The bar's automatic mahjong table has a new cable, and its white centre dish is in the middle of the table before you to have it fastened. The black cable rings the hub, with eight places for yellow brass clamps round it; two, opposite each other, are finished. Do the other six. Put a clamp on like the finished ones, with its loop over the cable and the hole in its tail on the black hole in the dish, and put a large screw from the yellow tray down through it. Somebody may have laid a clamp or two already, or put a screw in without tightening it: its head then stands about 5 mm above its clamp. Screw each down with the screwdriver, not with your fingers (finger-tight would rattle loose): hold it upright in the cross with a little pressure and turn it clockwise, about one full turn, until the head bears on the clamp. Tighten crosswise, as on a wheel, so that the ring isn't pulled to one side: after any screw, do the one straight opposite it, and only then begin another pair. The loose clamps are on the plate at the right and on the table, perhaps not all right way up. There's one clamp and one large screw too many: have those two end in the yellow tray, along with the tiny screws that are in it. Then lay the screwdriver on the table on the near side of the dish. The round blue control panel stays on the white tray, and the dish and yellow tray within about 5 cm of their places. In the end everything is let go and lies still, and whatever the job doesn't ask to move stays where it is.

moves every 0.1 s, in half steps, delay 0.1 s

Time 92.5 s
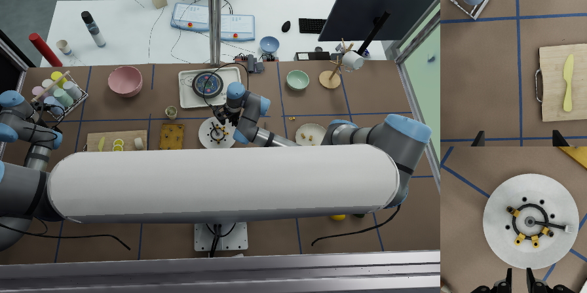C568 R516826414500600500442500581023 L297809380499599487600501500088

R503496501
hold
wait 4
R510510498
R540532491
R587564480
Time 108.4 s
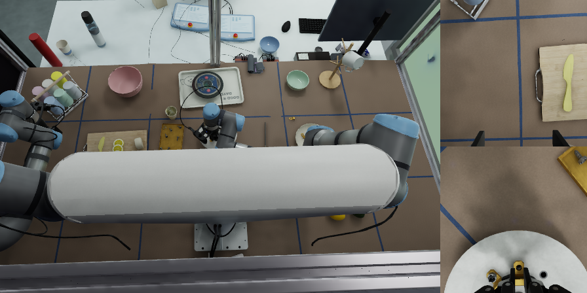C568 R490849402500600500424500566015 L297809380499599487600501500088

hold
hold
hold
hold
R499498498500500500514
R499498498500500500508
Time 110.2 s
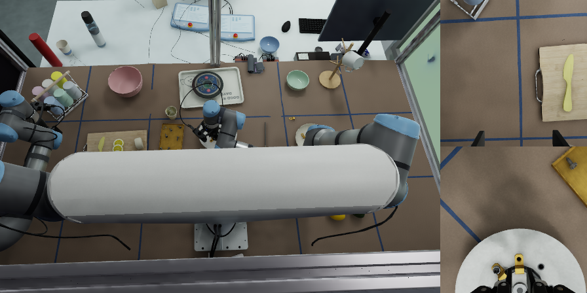C568 R491840401500600500429500570023 L297809380499599487600501500088

R548438516500538500500
R536458513500526500500
R523476507500516500500
R513490505500508500500
R508496503
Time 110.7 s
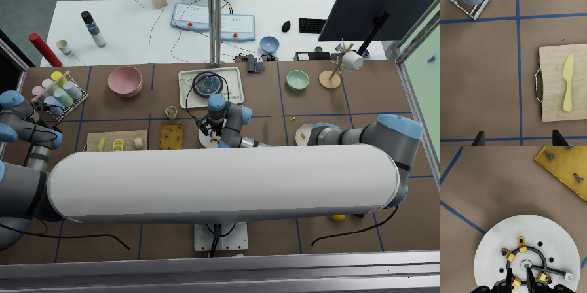C568 R496832403500600500440500580023 L297809380499599487600501500088

R503498503
hold
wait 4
R525512517500506500500
R600540564501520497500
R709576625501540497500
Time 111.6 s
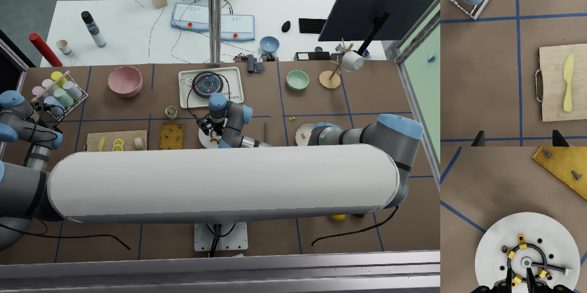C568 R501833406500600500444500583023 L297809380499599487600501500088

R697570617501538497500
R798588654501556497500
R738566617499544498500
R683546584499534498500
R766552600500548500500
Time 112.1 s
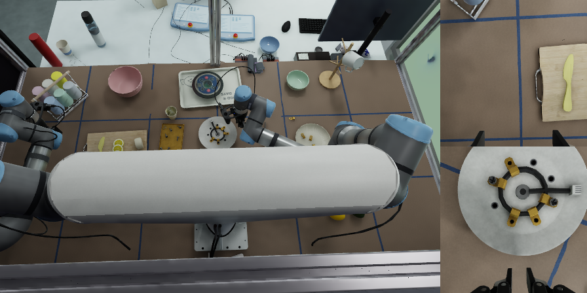C568 R533844424502600500462501593023 L297809380499599487600501500088

R711538574500538500500
R821544592500556500500
R758532567500544500500
R697522547500534500500
R749520540501542502500
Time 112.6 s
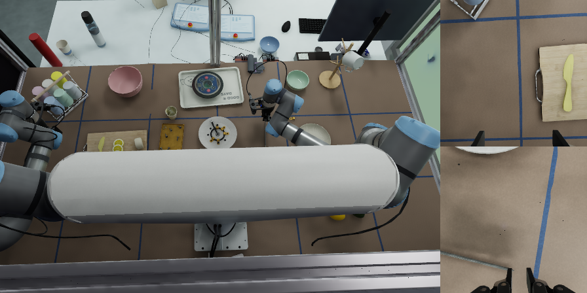C568 R571849436502600500484501599023 L297809380499599487600501500088

R777516530502548504500
R736512522502540504500
R705508511501536502500
R634504503501524502500
R581502502500514500500
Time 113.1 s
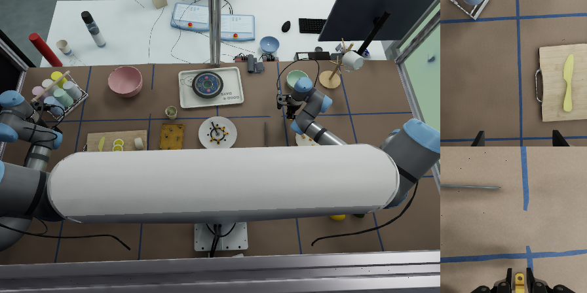C568 R604851440500600500504500600023 L297809380499599487600501500088

R544502501500508500500
R522502499
R511502500
R504500500
hold
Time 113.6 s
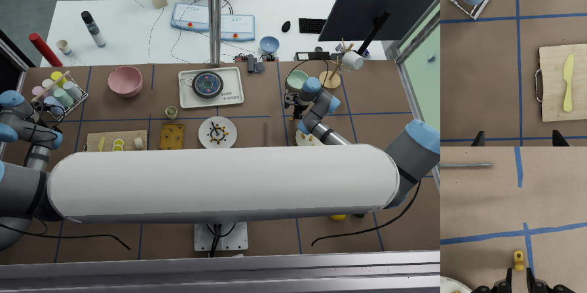C568 R609851440500600500508500600023 L297809380499599487600501500088

hold
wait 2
R497506499500498500505
R496510500500498500505
R494514501500496500505
R492518501500496500505
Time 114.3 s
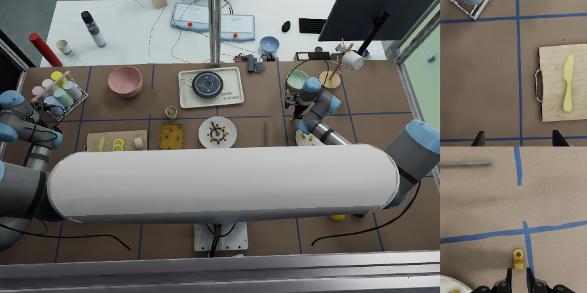C568 R610852440500600500508500600026 L297809380499599487600501500088

R489518500
R491518500
R491516500500496500500
R491514500
R492512501
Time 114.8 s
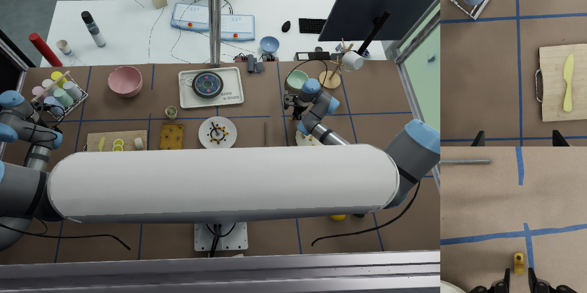C568 R609855440500600500506500600028 L297809380499599487600501500088

R494512501
R494510501
R494510501500496500500
R494510501
R493508499
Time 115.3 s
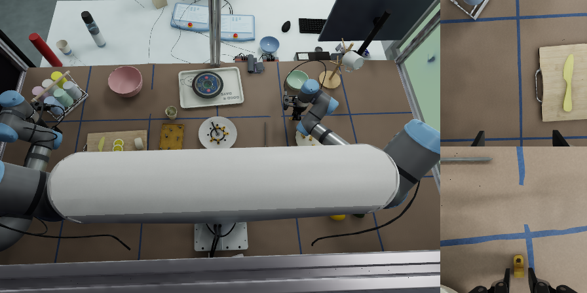C568 R608856440500600500505500600028 L297809380499599487600501500088

R493508499
R493508499
R494508501
R494510501501496502500
R494510501
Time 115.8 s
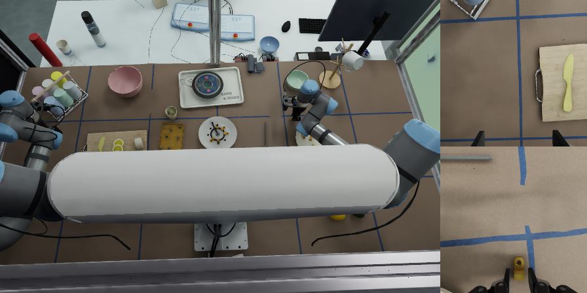C568 R608857440500600500504500600028 L297809380499599487600501500088

R494510501
R493506499
R493504499
R493502499
R495502498
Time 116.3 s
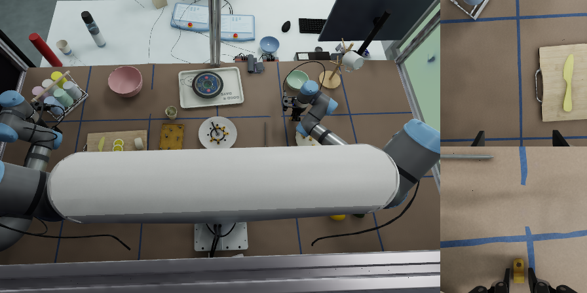C568 R608858440500600500503500600028 L297809380499599487600501500088

R496502500
hold
hold
hold
hold
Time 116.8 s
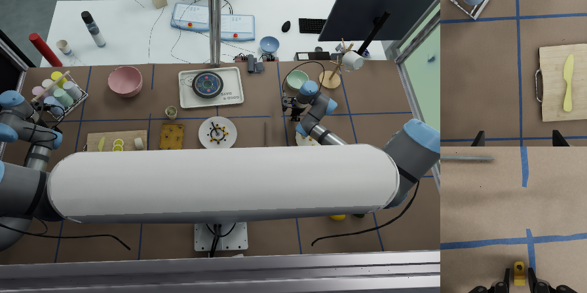C568 R607858440500600500503500600028 L297809380499599487600501500088

hold
R500500500500500500472
R500498500500500500472
R500498500500500500472
hold
R500498500500500500482
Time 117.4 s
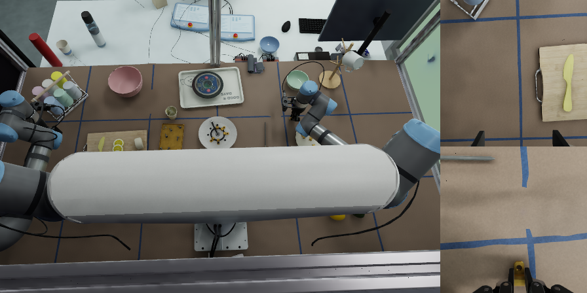C568 R607858440500600500503500600015 L297809380499599487600501500088

R500498500500500500485
R500468500500500500485
R500440500500500500485
R485408496500488500490
R470386491500476500490
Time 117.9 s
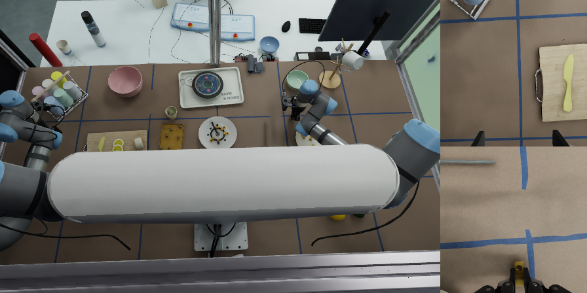C568 R607854440500600500502500600015 L297809380499599487600501500088

R438372483500478500490
R412364477500482500490
R391362471500490500490
R409392476
R402392475
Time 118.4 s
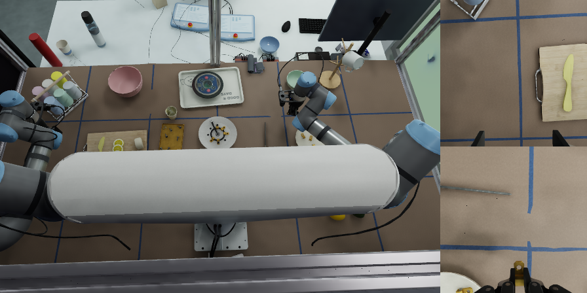C568 R595835438500600500493500600015 L297809380499599487600501500088

R396390471
R383380468
R406404475
R433432481
R462462488
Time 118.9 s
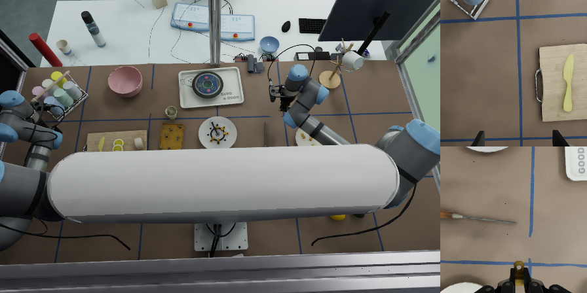C568 R581819434500600500493500600015 L297809380499599487600501500088

R480482494
R489492496
R495498498
hold
hold
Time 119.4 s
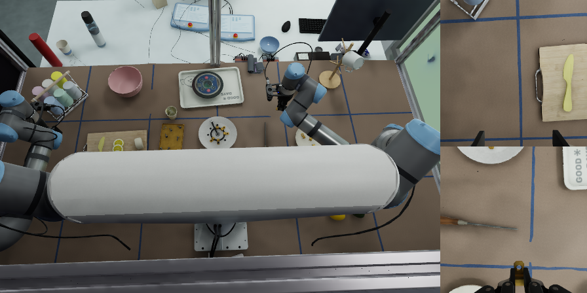C568 R578817433500600500493500600015 L297809380499599487600501500088

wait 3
R477512503
R415538506499500498490
R324576502498498496490
R219612485
R250598482
R308572481
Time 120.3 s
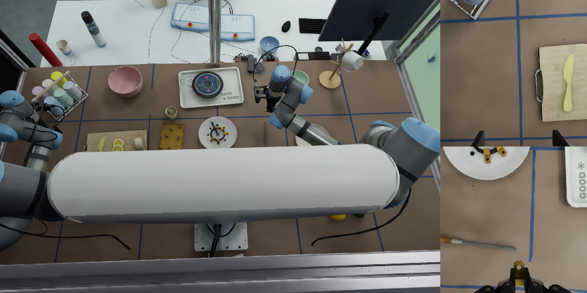C568 R556826433501600500492500600015 L297809380499599487600501500088

R259580452
R195590415
R237574422
R310550439
R294544417501502502490
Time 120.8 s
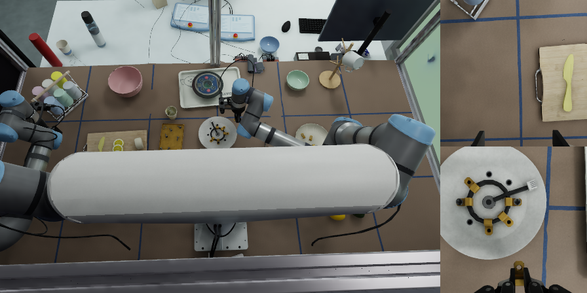C568 R516839424501600499492501600015 L297809380499599487600501500088

R287540401
R305532404
R365520430
R429508461
R480502489
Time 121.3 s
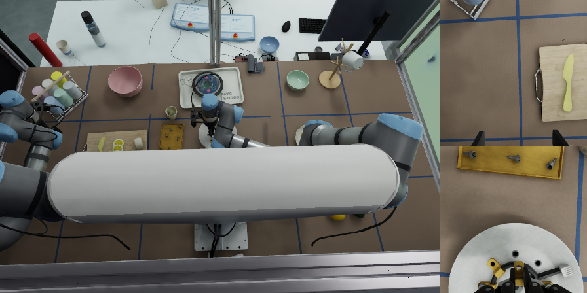C568 R483845408500600500493500600015 L297809380499599487600501500088

R511498506
R527496517
R533496521
R536496522
R533496521
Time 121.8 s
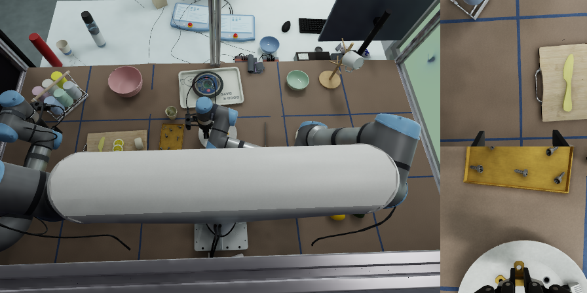C568 R483844408500600500492500600015 L297809380499599487600501500088

R523498514
R512500508
hold
R497502497
R491502495
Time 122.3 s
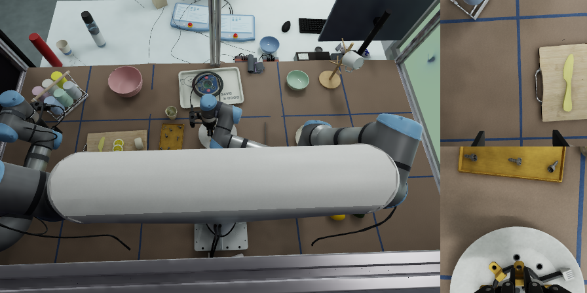C568 R487844410501600500493500600015 L297809380499599487600501500088

R491502495
R491502495
R491500495
R491498495
R495498498
hold
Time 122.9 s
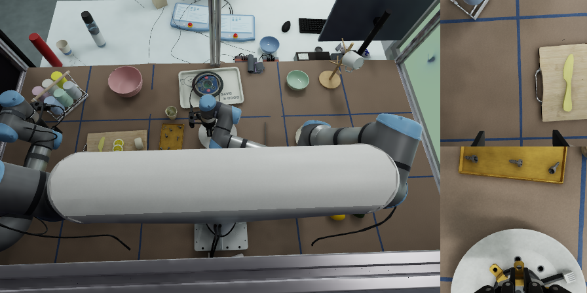C568 R486844409501600500493500600015 L297809380499599487600501500088

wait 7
R503504501
R503508501
R503512501
R503514501
R502516499
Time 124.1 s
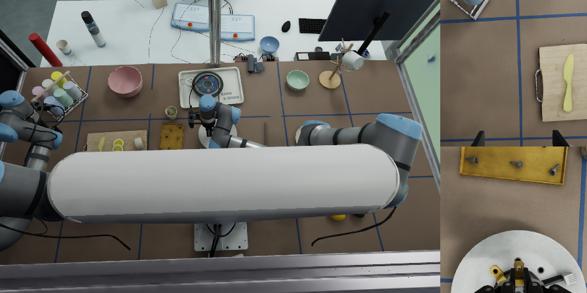C568 R485845409500600500492500600015 L297809380499599487600501500088

R502516499
R501514497
R501514497
R501514497
R501514497
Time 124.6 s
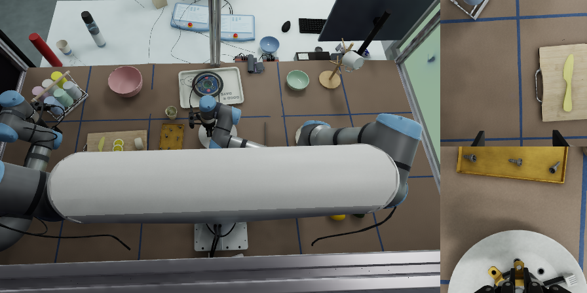C568 R486846410500600500492500600015 L297809380499599487600501500088

R501514497
R501514497
R500514496
R500514496
R500512496
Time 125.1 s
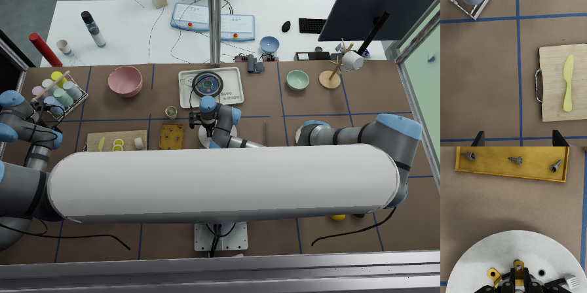C568 R486848410500600500492500600015 L297809380499599487600501500088

R501512497
R501512497
R501510497
R501508497
R500508496
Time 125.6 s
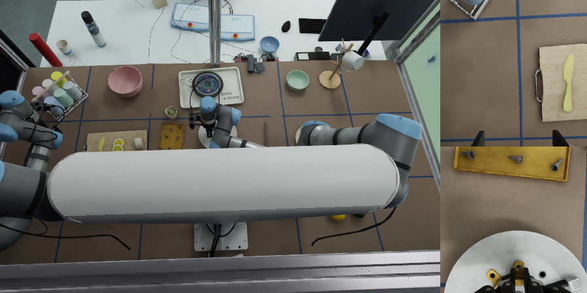C568 R486848410500600500492500600015 L297809380499599487600501500088

R500506496
R500506496
R501504497
hold
hold
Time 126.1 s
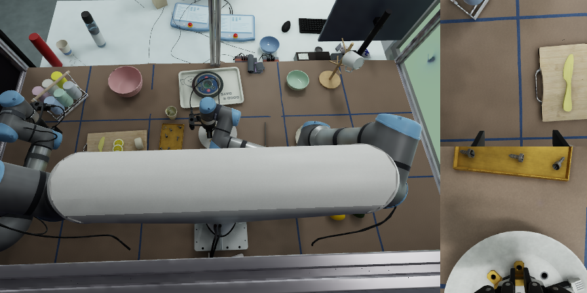C568 R486849409501600500492500600015 L297809380499599487600501500088

hold
hold
R498498501501500502514
R498498501501500502509
R498498501501500502509
R500498500500500500509
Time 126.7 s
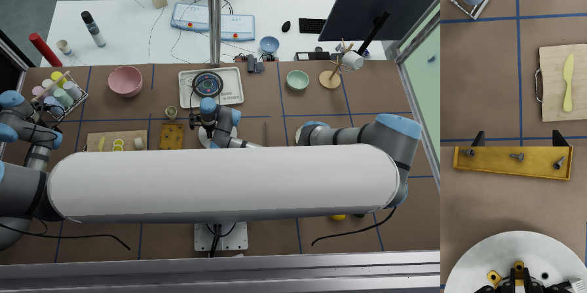C568 R486850409500600500493500600016 L297809380499599487600501500088

R500498500500500500507
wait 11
R498498501
hold
hold
R501472502
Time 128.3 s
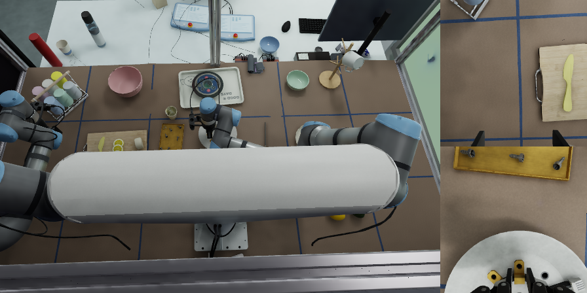C568 R486849409500600500492500600023 L297809380499599487600501500088

R501444502
R500446500
R500456500
R500472500
R500486500
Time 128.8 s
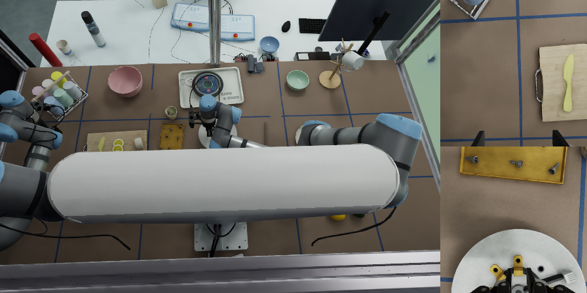C568 R486843409500600500493500600023 L297809380499599487600501500088

R500494500
hold
hold
R500504500
R500506500
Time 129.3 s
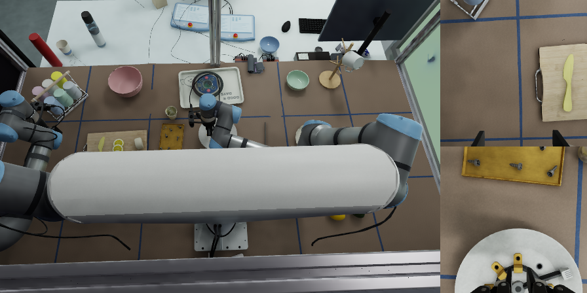C568 R486842409500600500493500600023 L297809380499599487600501500088

R500506500
R500506500
R500504500
hold
hold
hold
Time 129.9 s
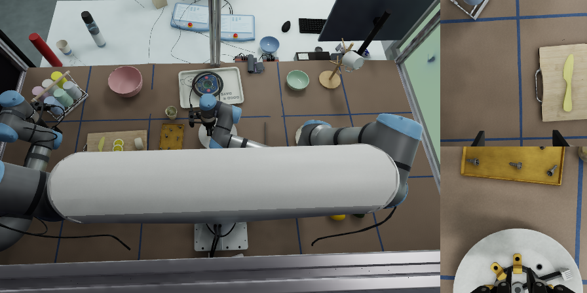C568 R486842410500600500493500600023 L297809380499599487600501500088

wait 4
R511496500500502500500
R539488505500510500500
R581476511500522500500
R636462517500538500500
R686440517499552498500
R727420510499564498500
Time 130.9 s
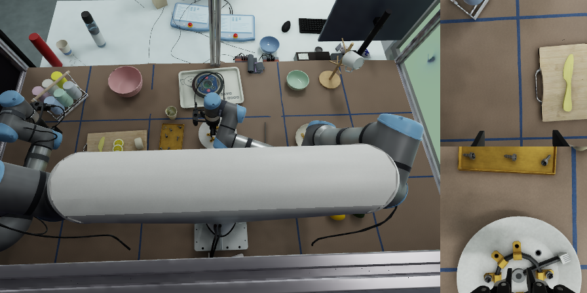C568 R496839410500600500503500600023 L297809380499599487600501500088

R756402498501572497500
R705418494502558499500
R712408480502560499500
R712398467500562500500
R720388454500564500500
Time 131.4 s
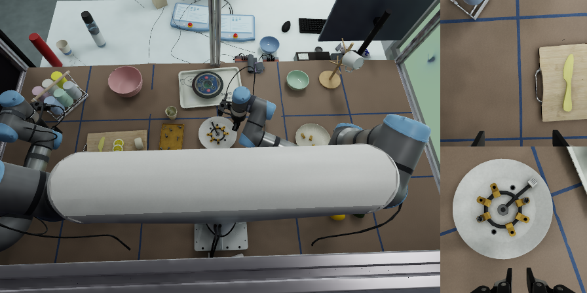C568 R529826410501600500535500594023 L297809380499599487600501500088

R713384444500564500500
R687394443500556500500
R642418451500542500500
R594444466500528500500
R557468480500516500500
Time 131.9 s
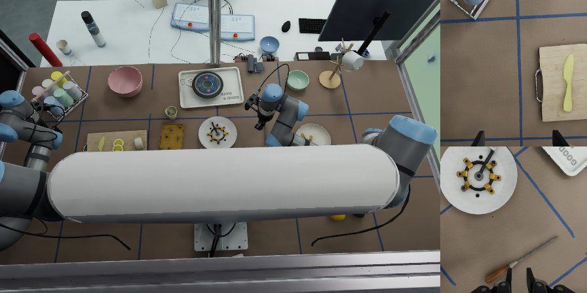C568 R556811402501600500560500580023 L297809380499599487600501500088

R530482489500508500500
R515492495
R508496499
R506498499
R504498500
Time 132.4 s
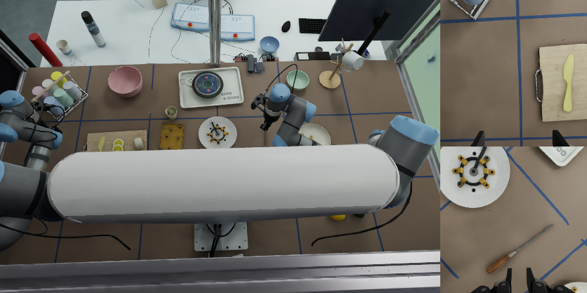C568 R560809401501600500563500578023 L297809380499599487600501500088

hold
hold
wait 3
R506510504500504500500
R527530508500512500500
R560560513500524500500
